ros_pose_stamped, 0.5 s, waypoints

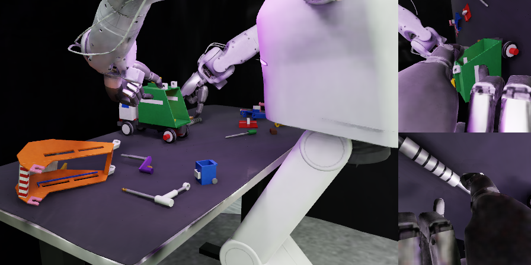R 559 -188 41, 0 1 -100, -100 -1 0, 39, tips -42 -71 201, -39 -119 200, -18 -75 99, 1 -78 91, 19 -87 80. L 434 159 183, -39 -81 -44, 74 2 -67, 34, tips -45 74 198, -43 117 198, -17 75 101, 3 76 93, 21 82 84. Camera -227 922 338, 54 -80 -26, -83 -56 0
right_pose: {position: {x: 0.5593, y: -0.1884, z: 0.0415}, orientation: {x: -0.711, y: 0.704, z: 0.003, w: 0.002}}
right_gripper: {position: 0.0391}
right_thumb: {thumb_x: -0.0416, thumb_y: -0.0709, thumb_z: 0.2009}
right_index: {index_x: -0.0389, index_y: -0.1190, index_z: 0.1998}
right_middle: {middle_x: -0.0175, middle_y: -0.0748, middle_z: 0.0992}
right_ring: {ring_x: 0.0011, ring_y: -0.0785, ring_z: 0.0906}
right_little: {little_x: 0.0193, little_y: -0.0868, little_z: 0.0800}
left_pose: {position: {x: 0.4337, y: 0.1585, z: 0.1833}, orientation: {x: 0.468, y: 0.709, z: -0.522, w: 0.072}}
left_gripper: {position: 0.0339}
left_thumb: {thumb_x: -0.0451, thumb_y: 0.0744, thumb_z: 0.1977}
left_index: {index_x: -0.0430, index_y: 0.1165, index_z: 0.1981}
left_middle: {middle_x: -0.0166, middle_y: 0.0747, middle_z: 0.1007}
left_ring: {ring_x: 0.0028, ring_y: 0.0756, ring_z: 0.0927}
left_little: {little_x: 0.0206, little_y: 0.0825, little_z: 0.0841}

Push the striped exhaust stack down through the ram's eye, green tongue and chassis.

right_pose: {position: {x: 0.5594, y: -0.1869, z: 0.0097}, orientation: {x: -0.711, y: 0.703, z: 0.003, w: 0.002}}
left_pose: {position: {x: 0.4338, y: 0.1584, z: 0.1834}, orientation: {x: 0.469, y: 0.709, z: -0.522, w: 0.072}}
left_gripper: {position: 0.0364}
left_thumb: {thumb_x: -0.0451, thumb_y: 0.0745, thumb_z: 0.1977}
